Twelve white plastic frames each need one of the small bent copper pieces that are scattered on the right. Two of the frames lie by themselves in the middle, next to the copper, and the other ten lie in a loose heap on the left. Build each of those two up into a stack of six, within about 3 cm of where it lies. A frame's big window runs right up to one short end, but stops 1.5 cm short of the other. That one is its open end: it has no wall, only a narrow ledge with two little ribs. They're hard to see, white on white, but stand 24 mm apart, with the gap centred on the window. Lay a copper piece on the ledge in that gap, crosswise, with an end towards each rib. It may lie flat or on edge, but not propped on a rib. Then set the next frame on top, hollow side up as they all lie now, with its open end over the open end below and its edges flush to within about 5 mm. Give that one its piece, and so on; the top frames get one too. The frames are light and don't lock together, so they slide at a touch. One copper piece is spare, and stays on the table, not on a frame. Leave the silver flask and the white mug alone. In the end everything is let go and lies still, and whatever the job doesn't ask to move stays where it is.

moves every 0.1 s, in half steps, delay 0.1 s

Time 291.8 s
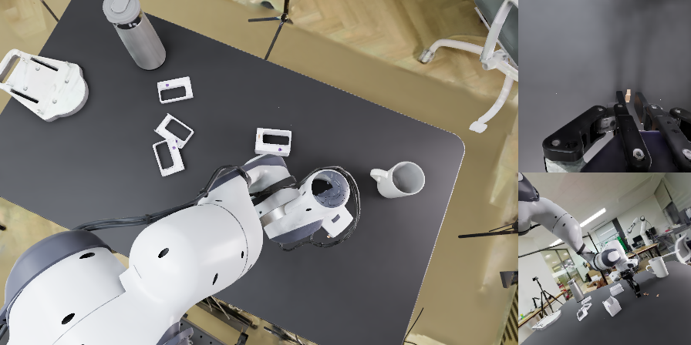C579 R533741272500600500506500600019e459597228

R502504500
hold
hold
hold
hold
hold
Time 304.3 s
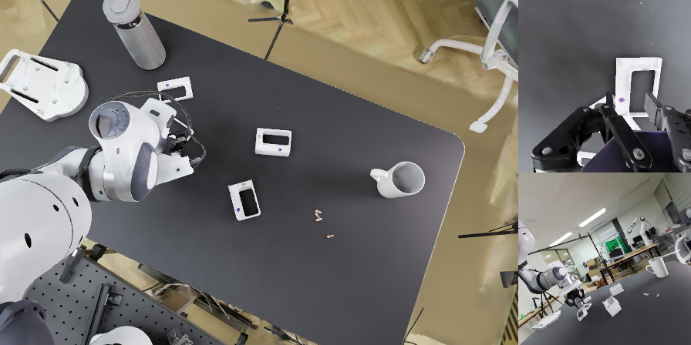C579 R443727308504599510405507471043e429580223

R497502508500494498500
R497502508
R497502508
R499502506
R501502504
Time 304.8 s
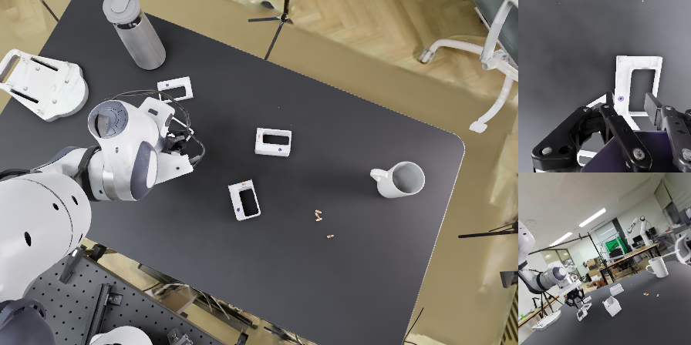C579 R442727309504599510405507469043e429580224

hold
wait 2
R504500497
R504500497
hold
hold
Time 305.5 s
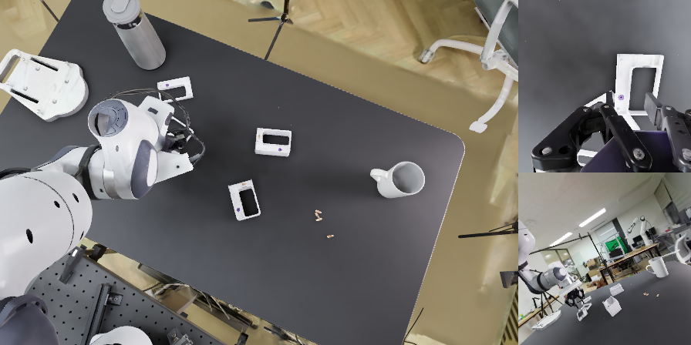C579 R442727310504599510405507468043e429580224

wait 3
R501516496
R503532494
R503532494
R502536498
R502534500502502500500
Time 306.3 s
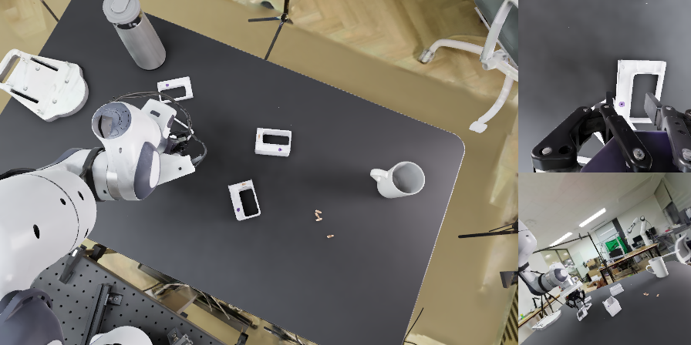C579 R443730308505600509406507467043e430581226

R500528502
R501524506
R499520508
R499514510
R499512510
